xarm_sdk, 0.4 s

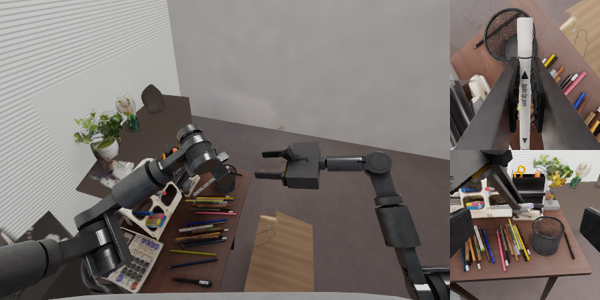R 563 -131 246, 33 88 -35, 93 -36 0, 94. L 594 13 175, 45 -20 -87, -76 -60 -25, 8. Base. Camera 57 0 746, 76 -1 -65, -1 -100 0
right.set_servo_cartesian([562.8, -130.6, 246.2, 179.8, -69.7, 69.3])
right.set_gripper_position(849)
left.set_servo_cartesian([593.8, 13.3, 175.4, -164.0, -24.9, -58.7])
left.set_gripper_position(75)
base.move(0.0, 0.0, 0.0)

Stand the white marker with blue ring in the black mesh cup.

left.set_servo_cartesian([641.1, 8.2, 213.9, -162.5, -42.6, -37.0])
left.set_gripper_position(7)
